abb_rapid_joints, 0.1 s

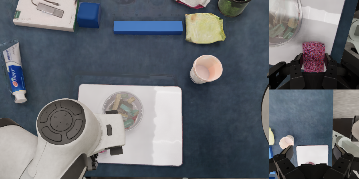R joints 0 -40 1 -153 0 112 44, 328 -251 306, -2 -1 -100, -100 -1 2, 85. L joints -12 -4 -21 -173 -7 169 8, 259 98 45, 0 1 -100, -98 -20 0, 46. Camera 192 -13 781, 28 2 -96, 6 -100 0
T_ROB_R: MoveAbsJ [-0.5,-40.4,0.7,-153.2,0.0,111.7,44.0], vmax, fine, tool0;
T_ROB_R: g_MoveTo 85.0;
T_ROB_L: MoveAbsJ [-11.6,-4.4,-20.9,-173.2,-6.6,168.8,7.6], vmax, fine, tool0;
T_ROB_L: g_MoveTo 45.7;

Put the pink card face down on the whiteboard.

T_ROB_L: MoveAbsJ [-10.8,-2.8,-21.7,-173.0,-4.2,170.2,5.6], vmax, fine, tool0;
T_ROB_L: g_MoveTo 45.8;
